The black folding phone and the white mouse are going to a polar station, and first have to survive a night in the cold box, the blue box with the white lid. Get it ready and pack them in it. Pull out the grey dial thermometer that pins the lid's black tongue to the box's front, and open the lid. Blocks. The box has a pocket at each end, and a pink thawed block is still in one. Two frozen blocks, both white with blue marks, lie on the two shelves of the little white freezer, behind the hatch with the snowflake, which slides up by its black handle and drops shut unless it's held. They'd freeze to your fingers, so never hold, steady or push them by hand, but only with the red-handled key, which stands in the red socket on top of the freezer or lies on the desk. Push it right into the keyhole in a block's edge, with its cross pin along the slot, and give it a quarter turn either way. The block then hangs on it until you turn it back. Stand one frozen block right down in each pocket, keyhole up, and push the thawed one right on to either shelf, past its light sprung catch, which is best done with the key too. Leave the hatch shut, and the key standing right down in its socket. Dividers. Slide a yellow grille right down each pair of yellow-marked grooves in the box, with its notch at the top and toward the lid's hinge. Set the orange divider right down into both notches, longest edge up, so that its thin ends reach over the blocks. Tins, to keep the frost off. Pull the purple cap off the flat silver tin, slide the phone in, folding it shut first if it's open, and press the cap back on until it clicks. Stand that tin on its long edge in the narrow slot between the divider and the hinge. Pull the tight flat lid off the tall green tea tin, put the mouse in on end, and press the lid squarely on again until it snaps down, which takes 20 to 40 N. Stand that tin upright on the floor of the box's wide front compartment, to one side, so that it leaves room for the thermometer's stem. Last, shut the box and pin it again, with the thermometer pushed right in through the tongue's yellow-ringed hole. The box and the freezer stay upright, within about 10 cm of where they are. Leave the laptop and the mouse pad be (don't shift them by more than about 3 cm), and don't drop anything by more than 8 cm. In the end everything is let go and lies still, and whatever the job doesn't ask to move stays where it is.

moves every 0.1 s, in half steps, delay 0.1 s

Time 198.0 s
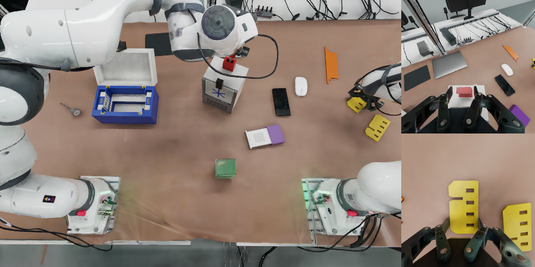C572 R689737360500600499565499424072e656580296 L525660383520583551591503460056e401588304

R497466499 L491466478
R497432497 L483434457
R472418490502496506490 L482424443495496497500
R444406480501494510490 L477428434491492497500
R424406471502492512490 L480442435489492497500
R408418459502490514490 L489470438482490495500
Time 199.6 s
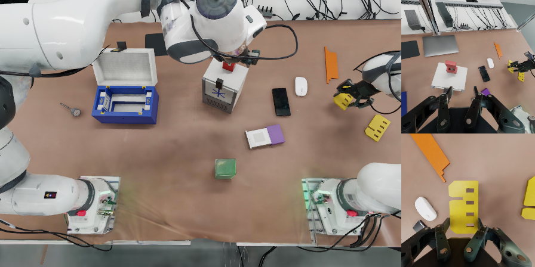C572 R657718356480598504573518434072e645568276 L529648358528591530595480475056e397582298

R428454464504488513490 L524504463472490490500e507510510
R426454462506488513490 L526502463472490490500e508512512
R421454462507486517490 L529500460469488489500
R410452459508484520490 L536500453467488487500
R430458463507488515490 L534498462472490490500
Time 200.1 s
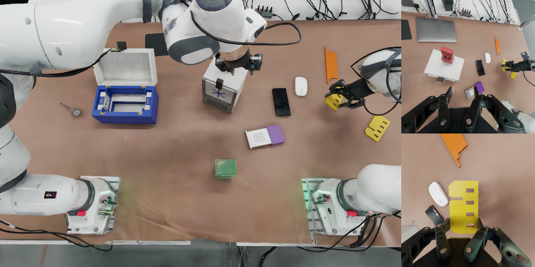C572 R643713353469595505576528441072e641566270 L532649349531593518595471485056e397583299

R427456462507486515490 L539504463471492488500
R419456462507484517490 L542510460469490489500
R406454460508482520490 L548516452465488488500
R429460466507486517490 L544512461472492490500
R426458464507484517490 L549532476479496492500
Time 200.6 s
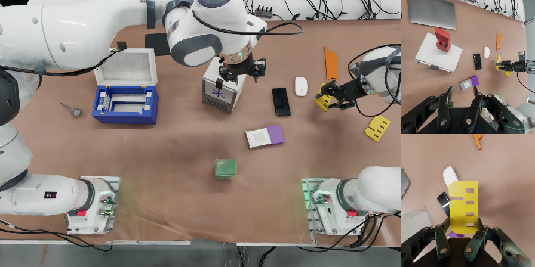C572 R629709350458590505577539450072e638565265 L536652342534594506594466496056e398585302

R422458464506482519490 L553552490485498492500
R409454463507480523490 L558572497489498493500
R429460467505484517490 L551562501492498494500
R429460466507484517490 L540540507494498495500
R422458464508484520490 L530514510
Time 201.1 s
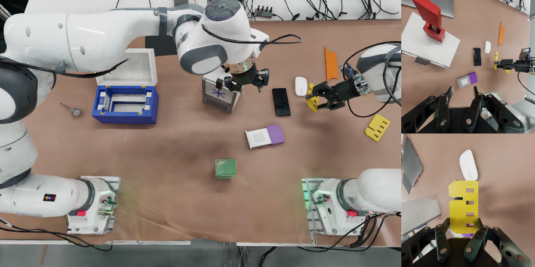C572 R615704348447585503577550460072e637564262 L541662338536593499593464499056e401590305

R410456461510482524490 L524498516e518508498
R431462465507486517490 L520494517
R430460463507486517490 L519496513
R424458463508484519490 L514498506
R412454458509482522490 L511498501
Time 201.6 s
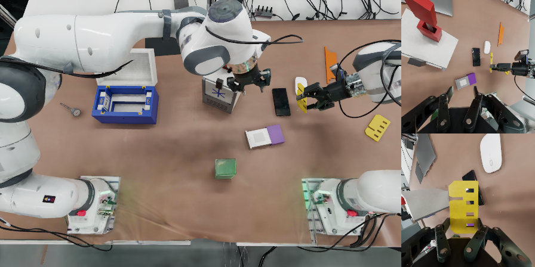C572 R601701345437577501574561470072e636564261 L543663340537593500593463500056e403591306

R432460462505486517490 L504498501
R432460462507488517490 L502500499
R426456462508488520490
R414450460510488524490
R436458461507490517490
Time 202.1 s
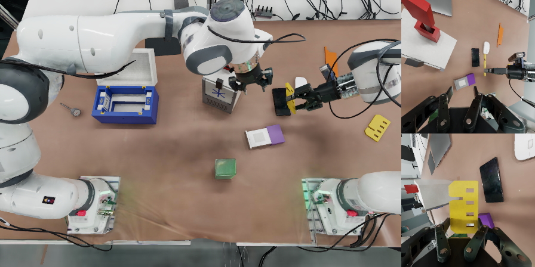C572 R587696342427569499567571479072e635564260 L544662340537593500593463501056e404592306

R435458459507492517490
R429454459508492520490
R417448455512490524490
R439456458508492519490
R438456456508494519490
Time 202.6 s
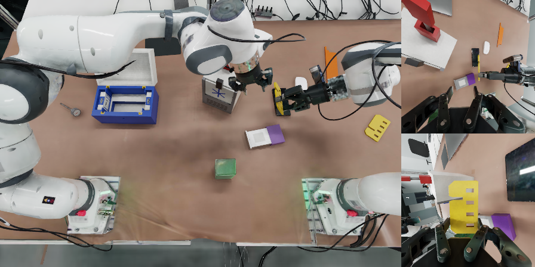C572 R573691339419559498559580487072e634564259 L544662340537593499593463501056e404592306

R432452456510494520490
R425450454512494524490
R441456458510494518490
R450458459507496517490
R457460463507498515490
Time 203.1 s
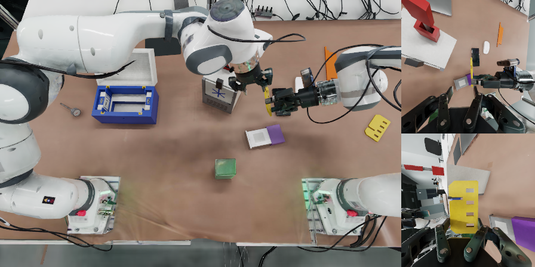C572 R560687336413549499549587494072e633564259 L544662340537593499593463500056e404592306

R462462464507498515490
R466464464506496513490
R473466467505496511490
R478468469505498509490
R480472470504498507490
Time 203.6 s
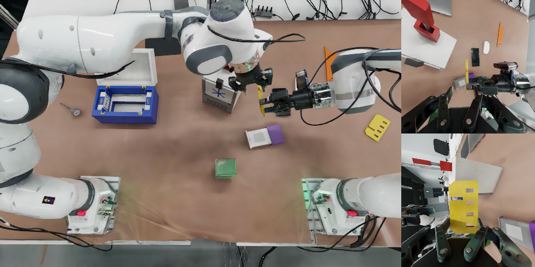C572 R553683334409543500543590497072e632564258 L544662340537593499593463500056e404592306

R482472470504498507490
R482472470502498508490
R482472470502498508490
R489474470502498506490
R494478473
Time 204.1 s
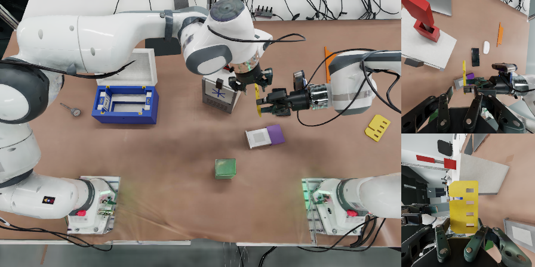C572 R549682333408540501540592499072e632564258 L544662340537593499593463500056e404592306

R498478473
R501478475
R501478475
R501478475
R502480479
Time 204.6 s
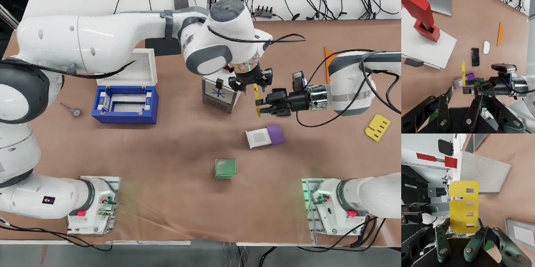C572 R549682332408539500539592499072e632564257 L544663340537593499593463500056e404592306

R502482485
R502486493
R502492499
R501496502
R499500504
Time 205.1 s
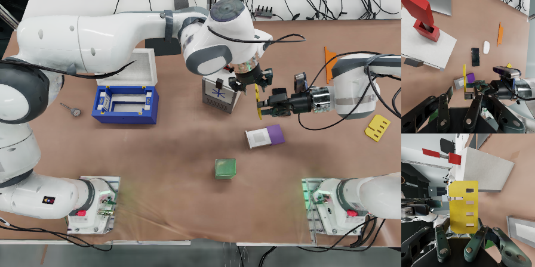C572 R549679329408538500538592501072e633564253 L544663340537593499593463500056e404592306

R499504504
R499504504
R499504503
R499504503
R499504503
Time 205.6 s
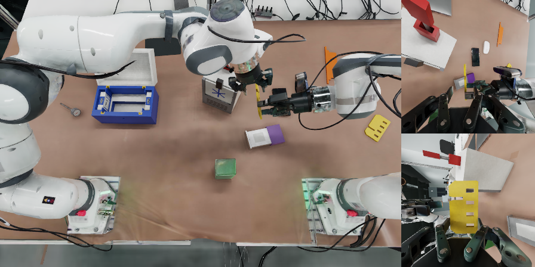C572 R549679329408538501538592500072e633564252 L544663340537593499593463500056e404592306

R499506503
R499506503
R499506503
R499506503 L506514500502500499472
R499506503 L513526500502500499472
R499504503 L513528502502500499474
R497504503 L518534503502500499490
R497502503 L522532504
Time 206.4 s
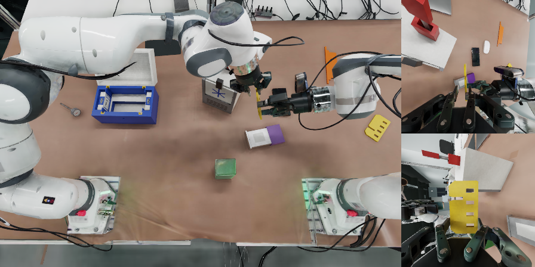C572 R549679329408538501538592499072e633564253 L545665339537593499593463500027e405592306

L524532503
L525528505
L523528507
L524526509
L524526509
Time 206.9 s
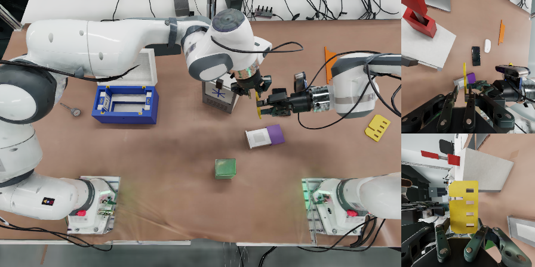C572 R549679330408538500538592499072e633564254 L546669339537593499593463500027e406593306

L524524509
L522518510
L520514511
L519510513
L519508513
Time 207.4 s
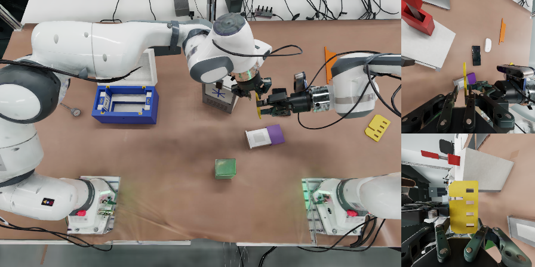C572 R549679330408538500538592499072e633564254 L547671338538593498593462499027e407594307

L519508513
L519508513
L518508509
L514506506
L509504503
hold
